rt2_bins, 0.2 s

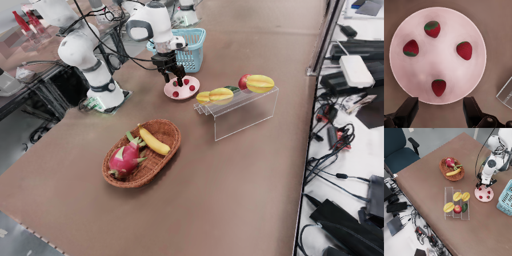R 355 129 96, 0 -1 -100, 99 -15 0, 63. Camera 880 -591 706, -38 57 -73, 90 41 -15

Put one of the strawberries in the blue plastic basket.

0 126 129 121 129 127 130 0
